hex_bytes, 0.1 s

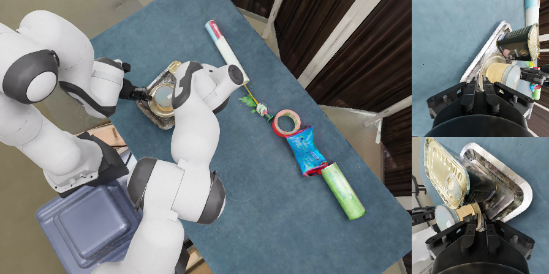R -84 1205 415, -54 84 3, 84 54 -5, 12. L -230 1196 421, 58 82 -1, 82 -58 -3, 12. Camera 1230, 0 98 22, 100 0 0

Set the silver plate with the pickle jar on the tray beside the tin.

8027EA797800800800DAB7FE81B7957F27FC806DBD
